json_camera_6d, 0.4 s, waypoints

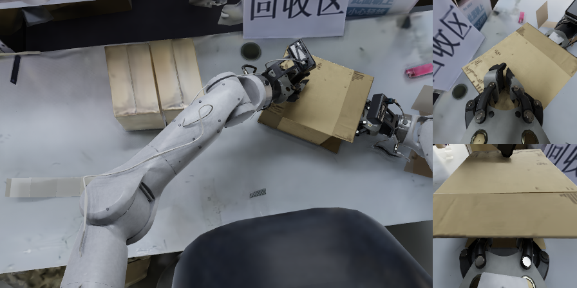R 328 -88 962, -89 -30 34, 38 -90 22, 45. L 218 -160 894, 78 -27 57, 45 87 -20, 0. Camera 969, 0 -23 -97
{"right": {"position": [0.328, -0.088, 0.962], "rotation": [-0.243, -0.322, -0.915, 0.381, -0.899, 0.216], "gripper": 0.045}, "left": {"position": [0.218, -0.160, 0.894], "rotation": [0.440, -0.411, -0.798, 0.453, 0.869, -0.198], "gripper": 0.000}}

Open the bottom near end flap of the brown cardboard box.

{"right": {"position": [0.316, -0.094, 0.963], "rotation": [-0.244, -0.319, -0.916, 0.379, -0.901, 0.212], "gripper": 0.058}, "left": {"position": [0.216, -0.157, 0.897], "rotation": [0.449, -0.416, -0.791, 0.453, 0.869, -0.199], "gripper": 0.000}}
